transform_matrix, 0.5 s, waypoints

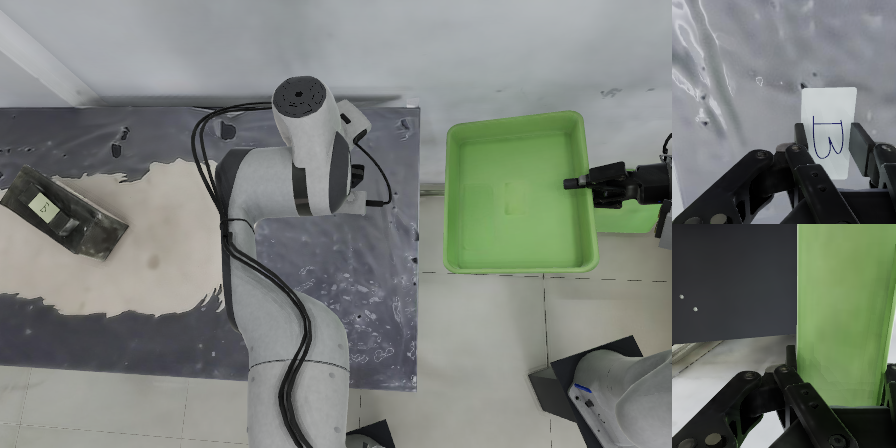R 394 -299 33, 35 88 -32, 30 22 93, 48. L 543 141 106, -1 1 -100, 41 91 1, 36. Camera 210 134 999, 28 2 -96, -32 -94 -12
right matrix: -0.886 0.303 0.352 0.394 0.424 0.219 0.879 -0.299 0.189 0.928 -0.323 0.033; gripper: 0.048
left matrix: -0.914 0.406 -0.009 0.543 0.406 0.914 0.011 0.141 0.013 0.007 -1.000 0.106; gripper: 0.036

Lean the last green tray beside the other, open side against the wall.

right matrix: -0.735 0.617 0.281 0.409 0.571 0.340 0.747 -0.318 0.365 0.710 -0.602 -0.010; gripper: 0.008
left matrix: -0.911 0.413 0.000 0.561 0.413 0.911 0.007 0.199 0.003 0.007 -1.000 0.087; gripper: 0.000
